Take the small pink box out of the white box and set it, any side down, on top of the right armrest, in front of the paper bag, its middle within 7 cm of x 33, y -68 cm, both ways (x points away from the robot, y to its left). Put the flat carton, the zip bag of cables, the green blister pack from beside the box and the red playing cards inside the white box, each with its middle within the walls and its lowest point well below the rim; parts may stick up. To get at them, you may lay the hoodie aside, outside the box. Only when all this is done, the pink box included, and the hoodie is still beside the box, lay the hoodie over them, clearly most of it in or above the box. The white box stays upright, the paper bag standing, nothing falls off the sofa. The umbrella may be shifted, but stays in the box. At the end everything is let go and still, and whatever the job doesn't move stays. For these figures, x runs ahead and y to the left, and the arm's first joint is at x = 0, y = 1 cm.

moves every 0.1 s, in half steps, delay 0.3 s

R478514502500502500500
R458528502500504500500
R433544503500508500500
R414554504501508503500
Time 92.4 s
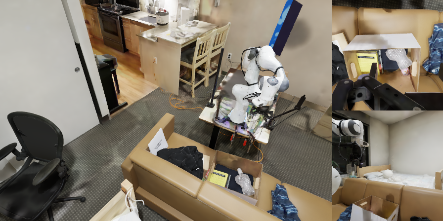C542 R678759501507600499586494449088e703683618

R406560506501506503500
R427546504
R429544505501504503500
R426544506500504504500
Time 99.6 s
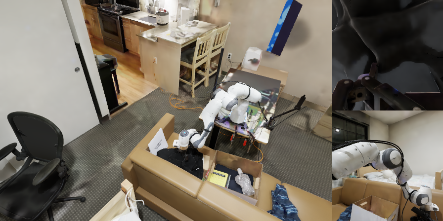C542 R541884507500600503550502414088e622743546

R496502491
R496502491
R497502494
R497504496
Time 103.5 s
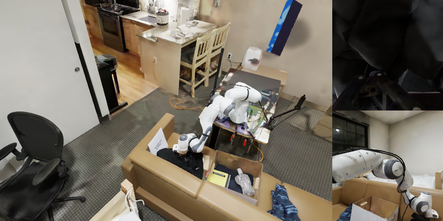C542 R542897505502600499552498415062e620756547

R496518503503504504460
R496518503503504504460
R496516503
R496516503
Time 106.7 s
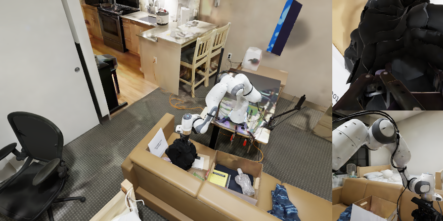C542 R548854524500600499550499413052e631712557

R544354541
R548342537
R551326536
R545358531
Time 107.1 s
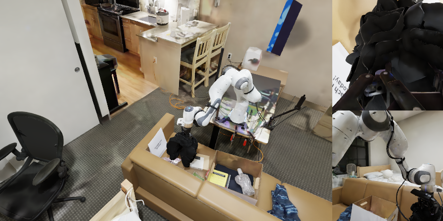C542 R550837528500600498550498413052e639701563

R546350524
R549346519506502501490
R549332515506504501490
R540364514506506501490
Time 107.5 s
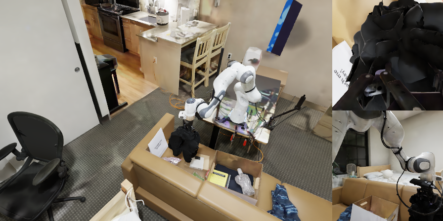C542 R553819529501600498552498415052e648692569

R539356512505506503490
R540350510506506501490
R545334506506506501490
R556324496505506503490
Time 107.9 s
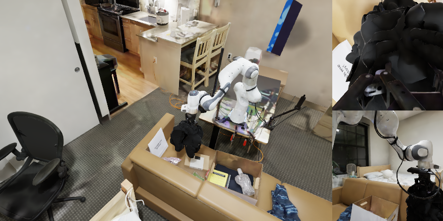C542 R557800529501600497553497415052e657686575

R546364499507508504490
R556368496507508504490
R574378485507508504490
R591374474507508504490
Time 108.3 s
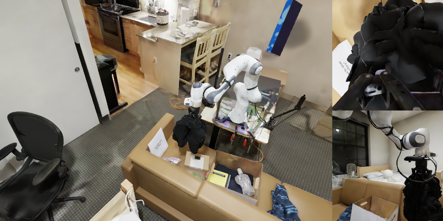C542 R563781526502600497554496416052e665682580

R598388469507508504490
R597404470507508504490
R591422478507508504490
R567444493508508506490
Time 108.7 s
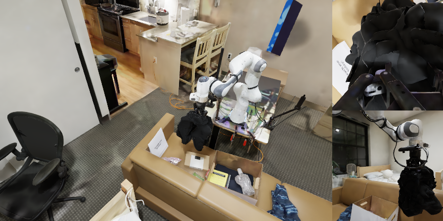C542 R573767521503600497553496416052e673680584

R566456495508508506490
R572464493508508506490
R582466487506508506490
R571468495506508506490
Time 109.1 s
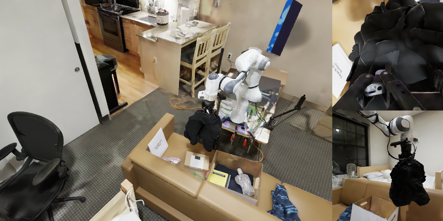C542 R585758513503600497554496416052e679678587

R574468492506510506490
R580468490506510506490
R587470485506510506490
R573472491503508506490
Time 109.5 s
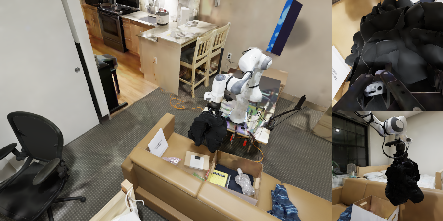C542 R595756507503600498554497416052e682678588

R573472491503508506490
R575472490502510505490
R581472484502510505490
R572472488503510504490
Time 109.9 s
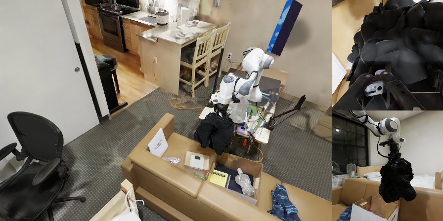C542 R606755501503600499554498416052e685678590

R568472491503510504490
R559472495501510503490
R553474499501510503490
R546474502501510503490
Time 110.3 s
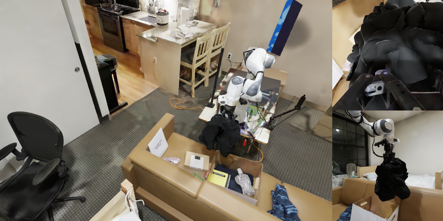C542 R616754496501600500554499416052e688678591

R540474506501510503490
R534476509499510502490
R531476510499510502490
R528476511499510502490
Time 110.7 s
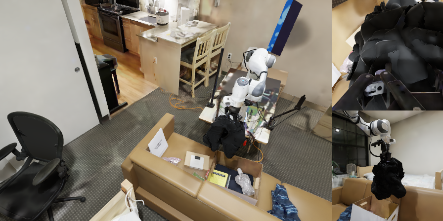C542 R622754492501600500554500416052e689678591

R528476511501510503490
R528476511501510503490
R525476513501510503490
R519476515501510503490
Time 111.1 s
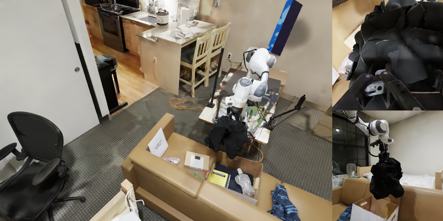C542 R626754491501600500554499416052e690678591

R513476518499510502490
R512476520499510502490
R510476519499510502490
R510476519501510503490
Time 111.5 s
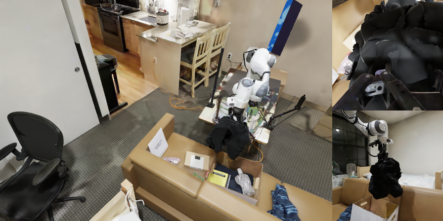C542 R628754490501600500554500416052e690678591

R508478518501508503490
R506484514
R502492510
R498500504
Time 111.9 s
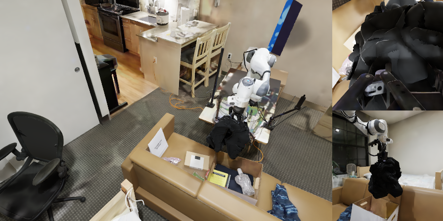C542 R628752491501600500552500415052e691678592

R495506502
R492506498
R492504498
R493502496
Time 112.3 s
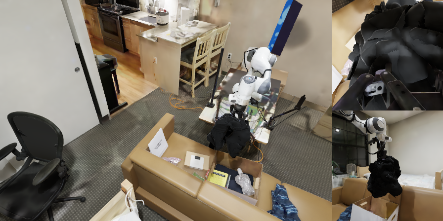C542 R630750492500600500550500414052e693678595

R494500494
R494500494
R517500482498498499490
R540500467495500497490
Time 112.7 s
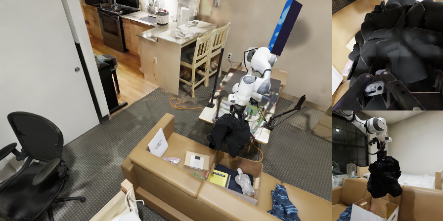C542 R630750493501600500550500414052e693678595

R564500452493500496490
R582500444488500496490
R592500438488500493490
R573500453489502494490
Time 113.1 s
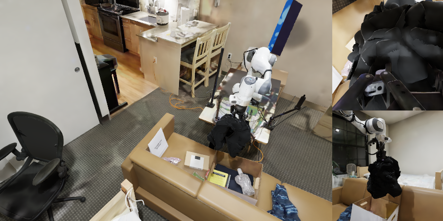C542 R632751492500600501551500414052e692678595

R574502455489502494490
R576502455488502493490
R585502450486502492490
R571502461489502492490
